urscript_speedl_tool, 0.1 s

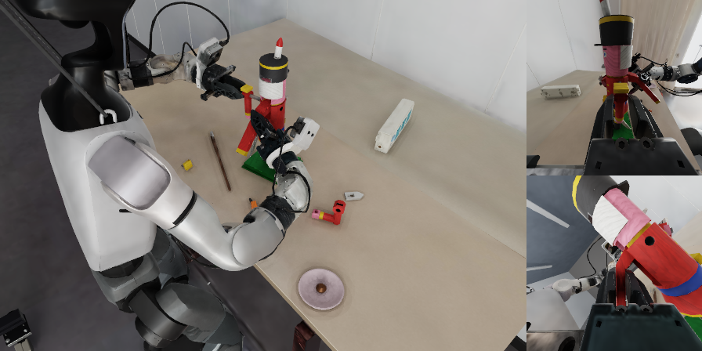R -15 458 661, -48 -35 81, 44 70 56, 11. L -44 451 740, 80 1 -60, -60 4 -80, 19. Camera 624, 0 69 73, 100 0 0

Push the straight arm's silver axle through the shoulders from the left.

speedl(in_tool([0.000, 0.000, 0.000, 0.00, 0.00, 0.00]), a=5) # right
rq_move(255) # right
speedl(in_tool([0.000, 0.001, 0.026, 0.00, 0.00, 0.00]), a=5) # left
rq_move(234) # left
